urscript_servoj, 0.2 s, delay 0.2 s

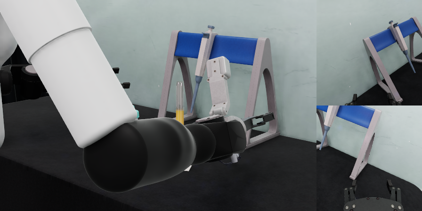R joints 10 33 -26 -80 16 -7 -1, 595 -227 111, 95 29 -9, 30 -89 34, 72. L joints -13 36 25 -82 -16 -6 1, 619 218 143, 95 -32 -4, -31 -87 -39, 72. Camera -383 -840 410, 72 66 -23, 68 -74 1
servoj([0.1790, 0.5793, -0.4594, -1.4039, 0.2839, -0.1284, -0.0250]) # right
rq_move(0) # right
servoj([-0.2212, 0.6272, 0.4363, -1.4279, -0.2751, -0.1003, 0.0179]) # left
rq_move(0) # left

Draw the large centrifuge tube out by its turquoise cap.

servoj([0.1338, 0.6520, -0.4367, -1.4839, 0.3549, -0.1011, 0.0577]) # right
rq_move(84) # right
servoj([-0.1262, 0.6994, 0.4116, -1.5975, -0.3444, -0.0048, -0.0047]) # left
rq_move(86) # left
